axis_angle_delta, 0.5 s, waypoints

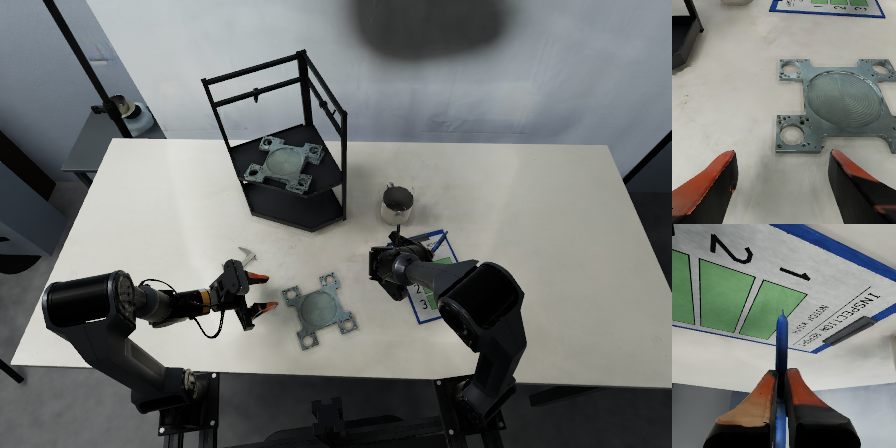R 320 -239 74, 43 -56 -71, 78 62 -2, 8. L 234 149 48, 33 -77 -54, -92 -40 0, 64. Camera -102 -38 920, 52 2 -86, 2 -100 -2

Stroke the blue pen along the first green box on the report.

right position: 0.0 0.1 -0.2; rotation: -0.05 -0.99 -0.14 0.9; gripper: 0.0
left rotation: 0.27 -0.90 0.34 0.1; gripper: 6.5
